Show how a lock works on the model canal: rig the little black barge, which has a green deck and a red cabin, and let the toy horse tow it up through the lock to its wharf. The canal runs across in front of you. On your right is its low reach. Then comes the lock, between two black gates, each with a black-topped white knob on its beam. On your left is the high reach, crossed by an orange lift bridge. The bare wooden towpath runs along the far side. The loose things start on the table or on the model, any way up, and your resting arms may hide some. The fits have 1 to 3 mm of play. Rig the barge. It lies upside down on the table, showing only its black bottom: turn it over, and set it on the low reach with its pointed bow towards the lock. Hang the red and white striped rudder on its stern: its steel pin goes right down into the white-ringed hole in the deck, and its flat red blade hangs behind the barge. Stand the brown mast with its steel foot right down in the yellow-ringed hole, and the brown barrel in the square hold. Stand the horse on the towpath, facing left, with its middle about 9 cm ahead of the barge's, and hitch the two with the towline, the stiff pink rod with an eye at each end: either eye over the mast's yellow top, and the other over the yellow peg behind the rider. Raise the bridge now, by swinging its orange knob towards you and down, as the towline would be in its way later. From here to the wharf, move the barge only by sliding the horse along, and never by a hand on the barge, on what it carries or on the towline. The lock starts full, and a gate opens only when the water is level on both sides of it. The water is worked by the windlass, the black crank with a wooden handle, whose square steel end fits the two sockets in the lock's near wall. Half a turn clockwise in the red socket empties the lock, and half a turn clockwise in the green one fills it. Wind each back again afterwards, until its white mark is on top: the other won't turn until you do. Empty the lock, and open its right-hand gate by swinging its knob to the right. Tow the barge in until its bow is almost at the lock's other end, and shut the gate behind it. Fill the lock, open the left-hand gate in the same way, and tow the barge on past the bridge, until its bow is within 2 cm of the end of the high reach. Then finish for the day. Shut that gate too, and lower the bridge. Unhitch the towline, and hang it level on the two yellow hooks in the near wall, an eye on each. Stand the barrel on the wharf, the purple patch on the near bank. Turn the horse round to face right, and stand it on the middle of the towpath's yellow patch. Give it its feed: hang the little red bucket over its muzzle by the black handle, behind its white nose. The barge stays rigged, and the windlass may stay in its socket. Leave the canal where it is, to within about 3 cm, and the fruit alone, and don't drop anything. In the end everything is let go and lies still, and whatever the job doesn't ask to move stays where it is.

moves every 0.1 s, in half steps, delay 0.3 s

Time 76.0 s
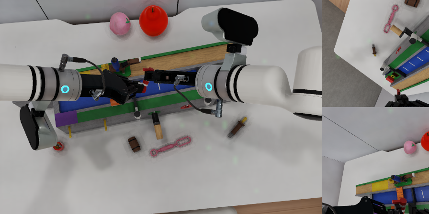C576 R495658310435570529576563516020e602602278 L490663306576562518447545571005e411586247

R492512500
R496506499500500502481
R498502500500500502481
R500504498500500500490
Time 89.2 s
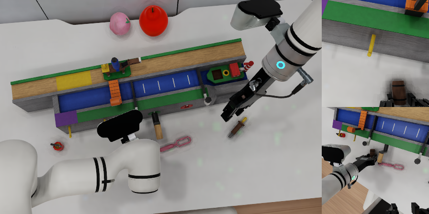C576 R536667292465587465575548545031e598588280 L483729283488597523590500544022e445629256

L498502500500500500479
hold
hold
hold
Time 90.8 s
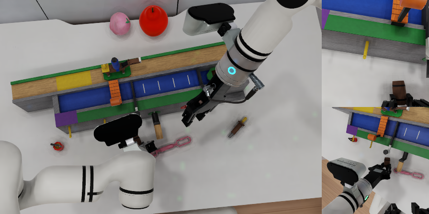C576 R517666290466587465575548545031e584589283 L487719283497594533593491535022e438628254

L515468505527518489490
L518466503529520489490
L519464506531518490490
L520464502531518490490e461534425
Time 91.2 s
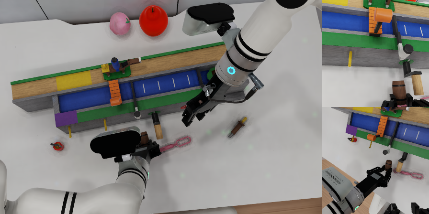C576 R517666290465587465575548545031e584589283 L491712284511586550596478517022e431631248

L523464498531518490490e458536410
L516468493529514489490
L517466495528516491490
L516464501528518493490e465508418
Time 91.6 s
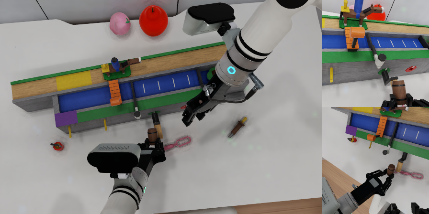C576 R517666290465587465575548545031e585589283 L497704284526571566595469496022e424634237

L515468499526520493490e466500424
L513470498522522492490
L515470499522526492490
L516466499520530494490e466474465
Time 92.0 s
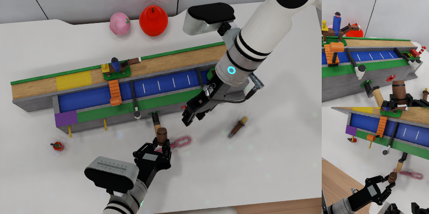C576 R517666290465587465575548545031e585589283 L503697284541554573591465476022e418636224

L516468499519532496490e470476457
L505488495509518498490
L503492494508516500490
L512478500511518494490e492496476
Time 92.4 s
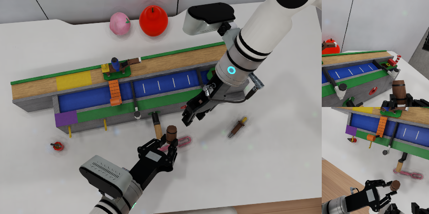C576 R517666290465587465575548545031e585589283 L508689284559540570580463453022e412632217

L510480502515520499490e493496482
L503496494508510502490
L502494500508508500490
L506488501507510495490
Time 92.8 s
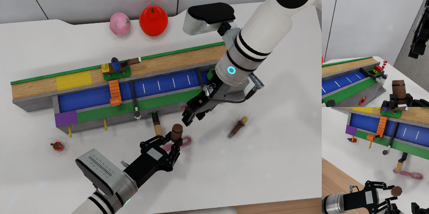C576 R517666290465587465575548545031e585589283 L510686283569534564572464441022e410630215

L507484505510512500490e497490518
L507482505511512498490e498494512
L506488499509512498490
L504490501510510500490
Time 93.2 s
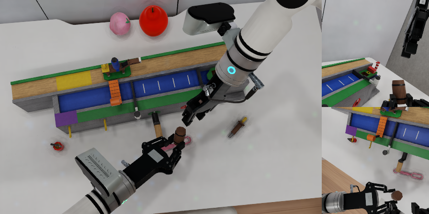C576 R517666290465587465575548545031e585589283 L511684283574530561568465435022e409628217

L501490504506504499490
L499496504e500502492
Le500504490
hold
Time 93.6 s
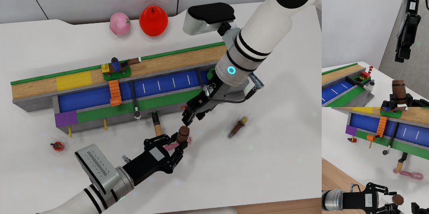C576 R517666290465587465575548545031e585589283 L512682282578526557563466430022e409627220

hold
hold
hold
hold
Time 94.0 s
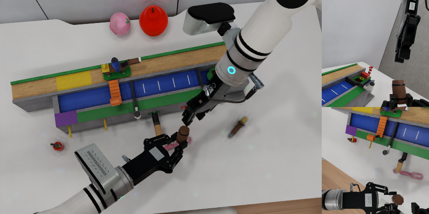C576 R517666290465587465575548545031e585589283 L512682283578526558563467430022e409627219

hold
hold
R493520493
R489534486
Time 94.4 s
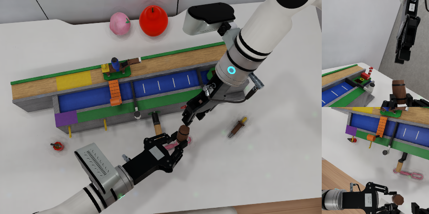C576 R517666290465587465575548545031e585590283 L512682283578526558563467430022e409627219

R491532482498500500500
R492526486
R494524489
R494522489
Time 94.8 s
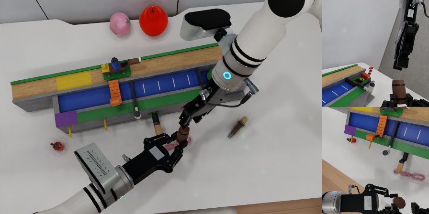C576 R515671288465587465576549544031e584592284 L512682283578526558563467430022e409627219

R496518491
R498514491
R498512491
R495514493
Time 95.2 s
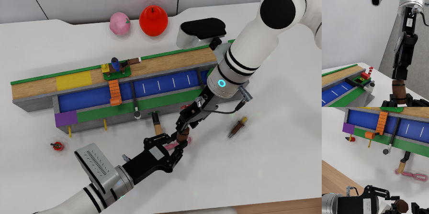C576 R513675287465587465576549544031e584594284 L512682283578526558563467430022e409627219

R495514493
R497514493
R499508496500500498469
R501504496500500498469
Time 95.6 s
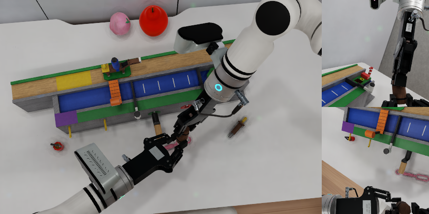C576 R513677286465587465576549544031e584595284 L512682283578526558563467430022e409627219

R502502498500500498479
R502500498500500500479
R500500498500498500479
hold
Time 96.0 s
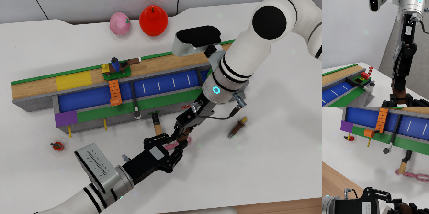C576 R512678285465587465576548543022e584596284 L512682283578526558563467430022e409627219

hold
hold
hold
L500500500500500500514
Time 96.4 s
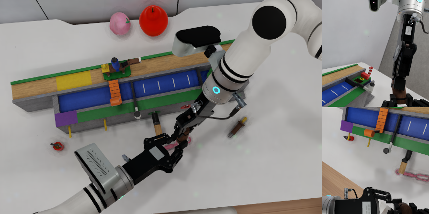C576 R512678285465587465576548544022e584596284 L512682283578526558563467430022e409627219

L500500500500500500509
L500500500500500500506
hold
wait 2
R503490505 L486496489
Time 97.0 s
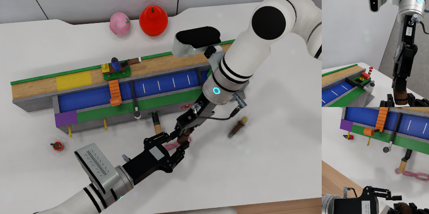C576 R513678285466587464576548544022e584595284 L512682283578526558563467430030e408627219

R506480509 L473492481
R513476519502504498490 L459494478499498504500
R514478523505504497490 L453494479499498506500e475470462
R522486535509506494490 L438500482494496511500e472458456
R526494546514510491490 L427508486489494516500
R520500532510508492490 L449508490491494513500
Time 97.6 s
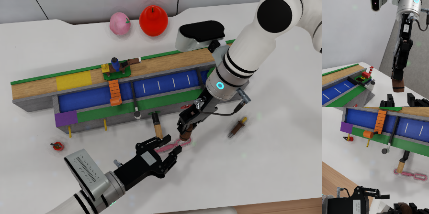C576 R514675287466587466577547544022e584593284 L507680279577526558564467430030e405623216

R518504532512508492490 L448510496491494515500
R524512543516512489490 L436512496487492516500
R527512548516510489490 L427514498488490520500
R528518546516510489490 L425514496486490520500
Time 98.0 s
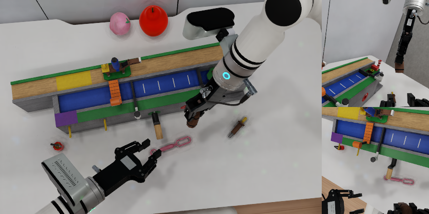C576 R518674294469591474582540542022e585590283 L496680277572536559569469434030e400614210

R529524550519514487490 L424516493484490519500
R529524548518512489490e506506499 L421514497486490522500
R527528548518510489490e504512501 L424514493486490520500
R526538546516512491490 L424516491484490519500
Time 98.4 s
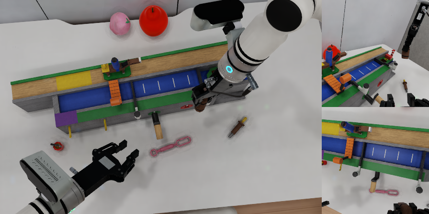C576 R524678306476597490589526538022e586588283 L480682278562551560577474443030e397604204

R527540542516512491490 L424516493484490521500
R528544544516512491490 L427516490484490519500
R526548544516512491490 L426522484482488519500
R527550542516512491490 L426516492486490520500e506498471
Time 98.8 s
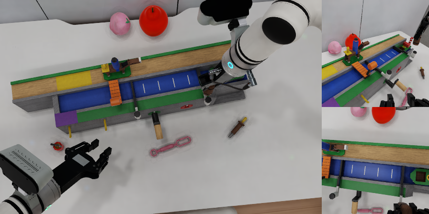C576 R530685316483598505594515532022e586589283 L465683279549564559585481450030e397597198

R527552542516510491490 L429516490486492520500
R525554541516510491490 L429516490484490519500
R525554539516512493490e494548499 L425512496486492520500
R514534521509506496490e502540498 L427510496484494519500
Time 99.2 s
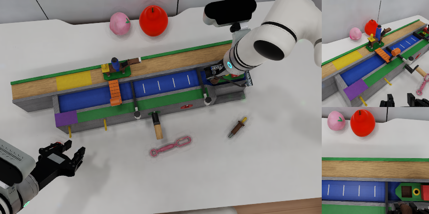C576 R535693325489598517596506526022e585592283 L452686278537575555590487458030e398596192

R502514498 L425508500482494517500
L432506503485496515500
L455502503490496510500e497494514
L465502501492498509500e498500510
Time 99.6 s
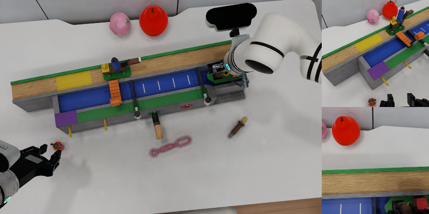C576 R538701331495597526598499521022e584599284 L435689276522586546593495465030e397591195

L468506496489498506500
L465504499489498506500
Re507510497 L473500505493498505500
Re507512497 L480502500495500505500
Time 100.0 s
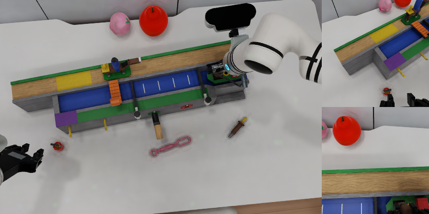C576 R538701331495596526598499521022e584599284 L426690276516591540594498467030e396588199

R501504496 L482502499495500503500
L484502499495500503500
L484502499495498503500
L485502501495498503500
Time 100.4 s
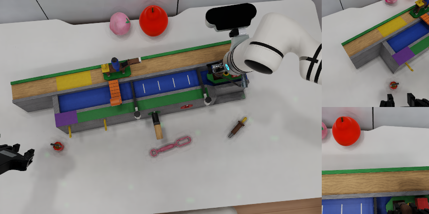C576 R538701331495596526598500520022e584600283 L422691276513592536595499468030e396587202

L484502501
L492500500
hold
hold
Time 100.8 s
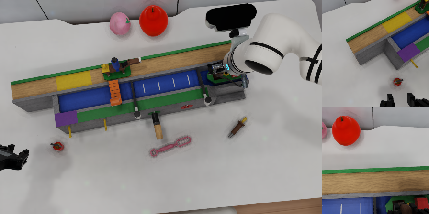C576 R538701331495596526598499520022e584600283 L419691276511594534595500469030e396587203

hold
R498504500500500502490
R498508500500498502490
R498508500
R500506502
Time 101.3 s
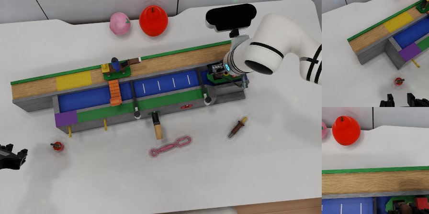C576 R538701331495597526598500521022e584601283 L418691276511594533595500469030e396587203

R502506502
R502506502
R502506502
R504508503
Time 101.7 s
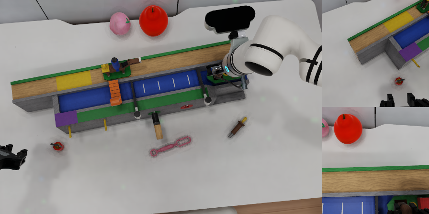C576 R538703331494597525598501522022e585602283 L418691276511594533595500469030e396587203

R504512503
R504514503
R502514500
R504514501
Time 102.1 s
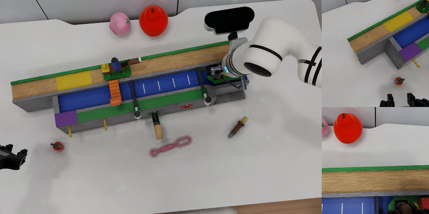C576 R538704331494597525598501522022e584603283 L418691276511594533595500469030e396587203

R504510501
R504504503
R500500500
hold
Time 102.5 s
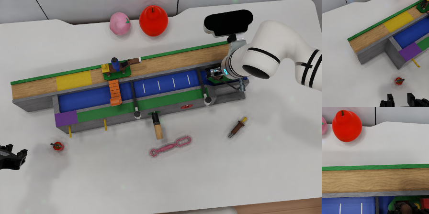C576 R538706331494597525598501522022e584604283 L418691276511594533595500469030e396587203

hold
hold
R500500500500500500514
R500500500500500500509
